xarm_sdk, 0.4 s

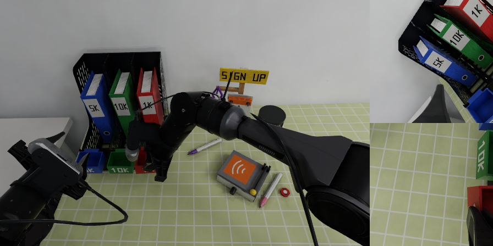R 290 137 136, -7 52 -85, 99 10 -1, 2. L 276 279 241, 95 -6 -31, -28 -58 -76, 59. Camera 23 24 591, 67 4 -74, 0 -100 -5
right.set_servo_cartesian([290.0, 137.2, 135.8, -179.0, -31.3, 95.4])
right.set_gripper_position(20)
left.set_servo_cartesian([275.7, 278.8, 241.4, -112.2, -34.9, -80.4])
left.set_gripper_position(506)

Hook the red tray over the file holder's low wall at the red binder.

right.set_servo_cartesian([308.3, 147.2, 119.9, -180.2, -29.0, 90.3])
right.set_gripper_position(0)
left.set_servo_cartesian([236.5, 289.3, 210.6, -128.6, -30.2, -68.1])
left.set_gripper_position(504)
